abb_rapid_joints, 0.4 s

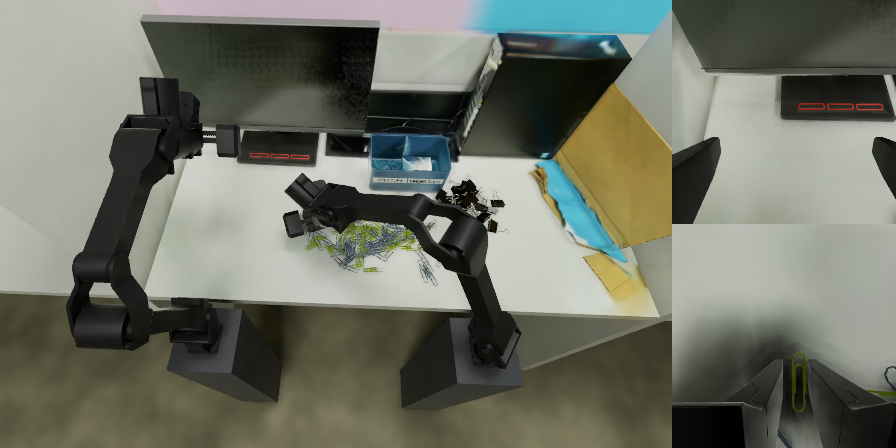R joints 57 124 87 -28 17 33, 315 77 14, 47 17 -87, 35 -94 0, 14. L joints 0 70 73 -45 -1 1, 353 313 262, 74 2 -67, 1 -100 -2, 86. Camera -181 14 830, 51 2 -86, 4 -100 0
T_ROB_R: MoveAbsJ [56.6,123.6,86.7,-28.2,17.3,32.6], vmax, fine, tool0;
T_ROB_R: g_MoveTo 13.8;
T_ROB_L: MoveAbsJ [0.2,70.4,73.2,-44.6,-0.7,0.5], vmax, fine, tool0;
T_ROB_L: g_MoveTo 85.9;

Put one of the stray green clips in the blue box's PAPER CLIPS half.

T_ROB_R: MoveAbsJ [56.2,122.7,88.4,-31.3,16.8,32.4], vmax, fine, tool0;
T_ROB_R: g_MoveTo 0.0;
